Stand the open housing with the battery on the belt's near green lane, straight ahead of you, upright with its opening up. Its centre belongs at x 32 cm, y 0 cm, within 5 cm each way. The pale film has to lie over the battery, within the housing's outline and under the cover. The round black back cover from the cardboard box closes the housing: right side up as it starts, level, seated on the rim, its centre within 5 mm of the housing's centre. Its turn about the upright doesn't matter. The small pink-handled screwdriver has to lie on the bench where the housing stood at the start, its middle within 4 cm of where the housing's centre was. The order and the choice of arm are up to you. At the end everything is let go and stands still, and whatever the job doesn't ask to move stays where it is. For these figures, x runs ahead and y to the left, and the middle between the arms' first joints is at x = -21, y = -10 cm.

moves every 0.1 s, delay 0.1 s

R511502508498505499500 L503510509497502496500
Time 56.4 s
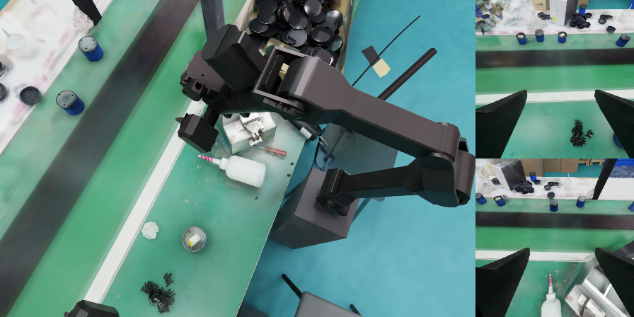C571 R472626324429565529537499593086 L425630222434568531543500590086

R522504516495510498500 L507519518495503493500
R537507528492517496500 L512533532491506488491
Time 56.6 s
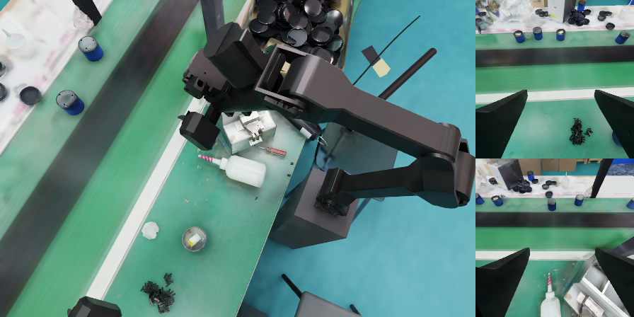C571 R475627326431566531541501591086 L426633225437571531545501589086

R547509535490522495500 L515541540489507484491
R553510540489525494500 L517546544487508483492
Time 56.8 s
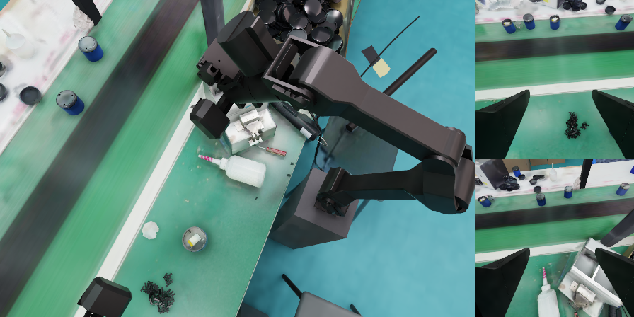C571 R482629332438570535553504585086 L428640231445579528549503587077

R553510540489525495500 L517546544487508483500
R550513543489525495494 L517546545487508483493
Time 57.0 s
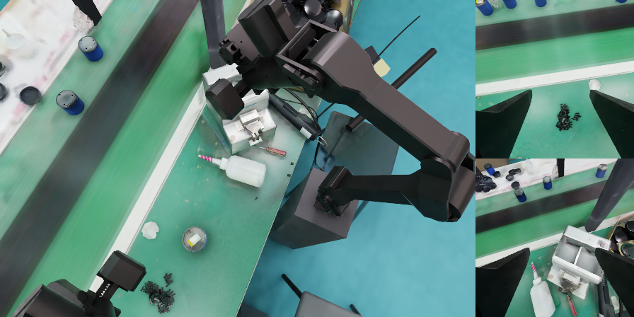C571 R493631340448575540568508573086 L432649240457587524554504584072

R546517545488525494494 L517546545487508482500
R540522549488526494500 L516546543487508482492
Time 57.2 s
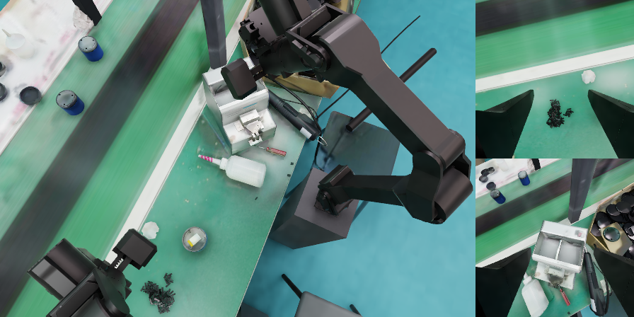C571 R503633349458580542580510559079 L435659249469594517559505580067

R535525551488526494500 L516547542488508483500
R530528552488525494500 L514544535489507485493
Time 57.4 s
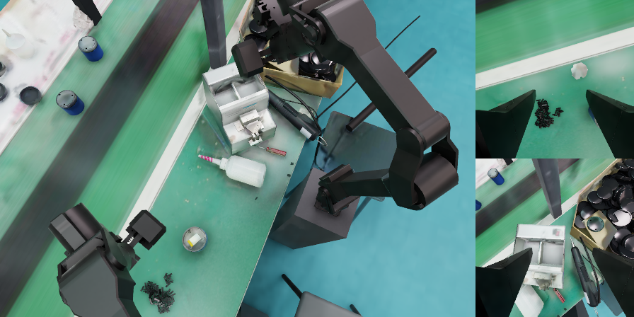C571 R510638359469586541589511543079 L438668257482598510564504577061

R526530553489525494500 L512541529490506486500
R518535547490524495496 L508532520492505489495
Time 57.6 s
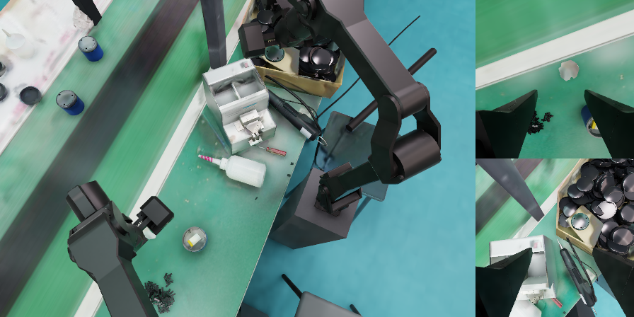C571 R516644370480590538596510526079 L441677264493600503568503573057

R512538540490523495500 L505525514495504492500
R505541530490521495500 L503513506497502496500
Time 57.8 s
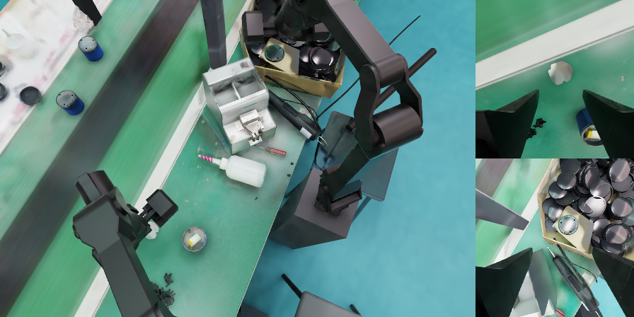C571 R519652379490593534599507509075 L443683268500600498570501571056

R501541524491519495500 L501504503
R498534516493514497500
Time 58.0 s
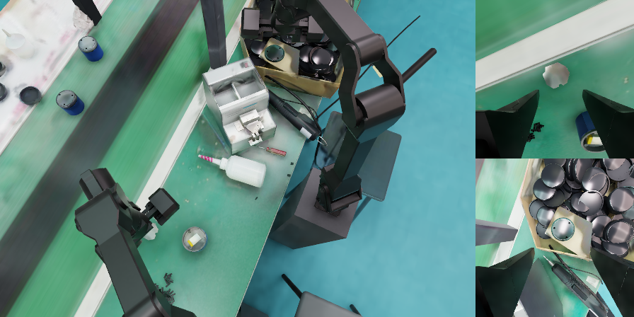C571 R520662386500596527600502491073 L443686268502600496571501570055

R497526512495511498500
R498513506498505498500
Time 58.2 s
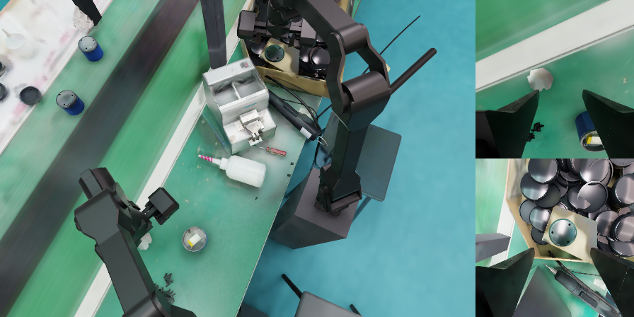C571 R519667388503597524599501485073 L443686269502600496571501570055

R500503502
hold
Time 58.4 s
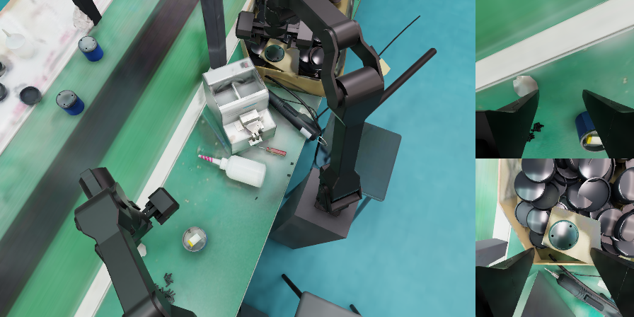C571 R519669388505597522598499481073 L443686269502600496571501570055

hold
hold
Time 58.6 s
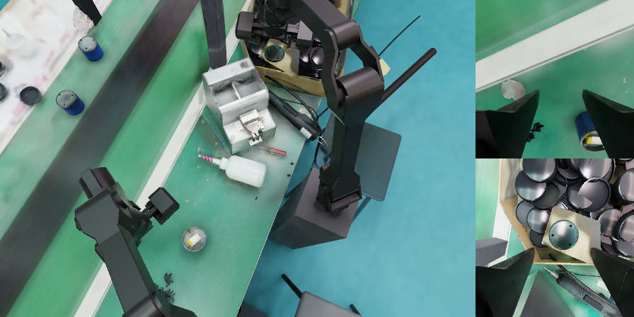C571 R519669388505597522598499482073 L443686269502600496571501570055

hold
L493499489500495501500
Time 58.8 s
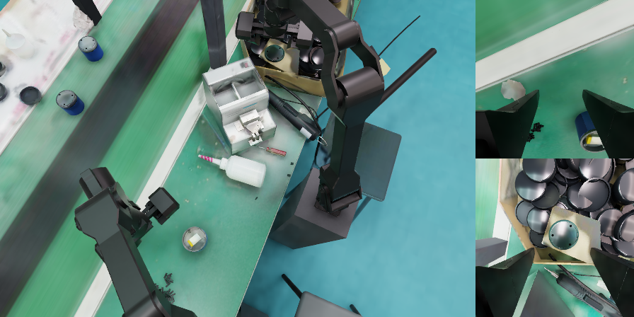C571 R519669388505597522598499482073 L443686269502600496571501570055

L485499478500490501500
L478500468500486500500
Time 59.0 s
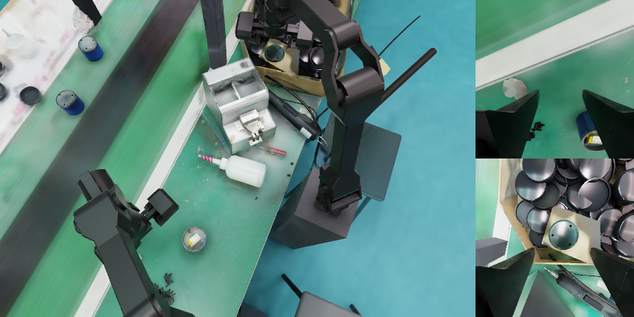C571 R519669388505597522598499482073 L442685266502600497568501573055

L475500464500484500500
L479499469500486500500
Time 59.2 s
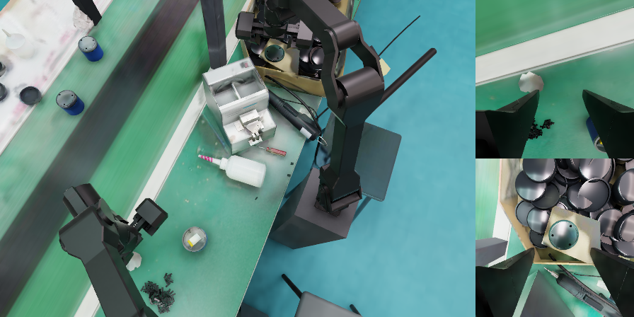C571 R519669388505597523598499482073 L436685258503600497558501581055

L484499475500489500500
L492499488500495500500
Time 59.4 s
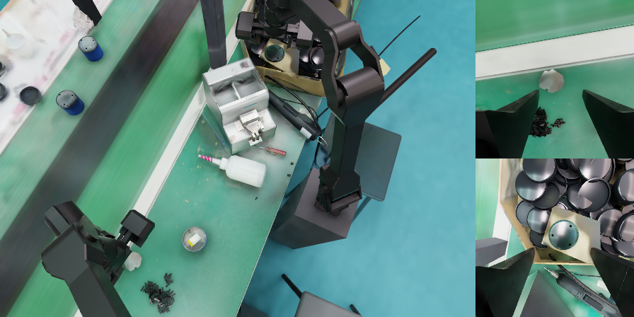C571 R519669388505597523598499482073 L432685253503600497551501586055

L498500496
hold
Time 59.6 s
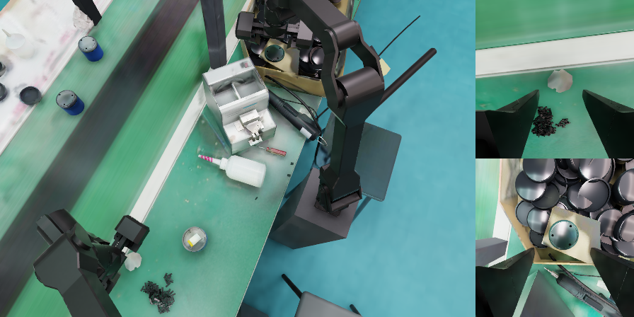C571 R519669388505597523598499482073 L431685251503600497550501587055

hold
hold
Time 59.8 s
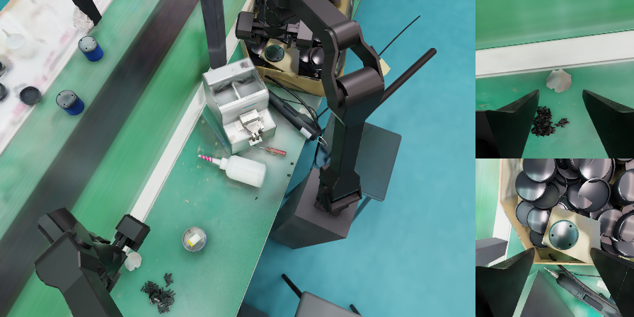C571 R519669388505597523598499482073 L432685252503600497550501586055

hold
R502508504500501500500
R505516508
